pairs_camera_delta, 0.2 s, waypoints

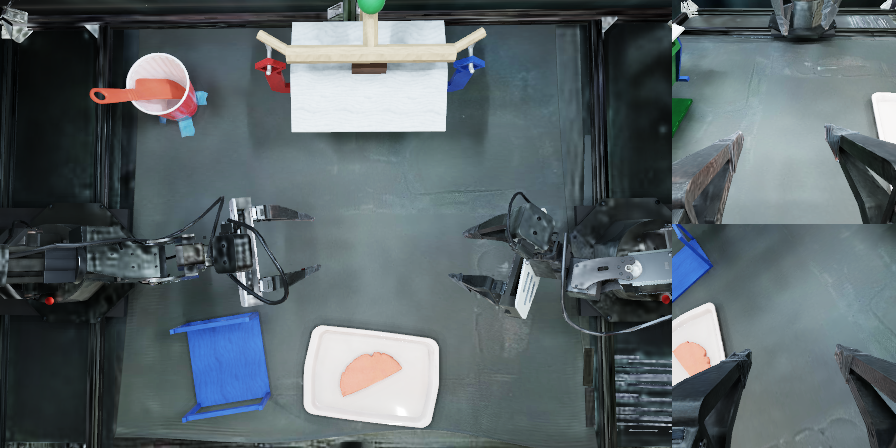R 186 46 757, -79 -8 61, 38 -84 39, 63. L -38 28 758, 96 -9 28, 12 99 -6, 63. Camera 900, -2 -7 -100

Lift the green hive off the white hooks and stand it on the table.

R: position x=+8 y=-33 z=-2 rotation rx=+3.4 ry=-3.1 rz=-1.6 grip=-5 | L: position x=-20 y=-30 z=-3 rotation rx=+0.5 ry=+2.5 rz=+0.0 grip=-6
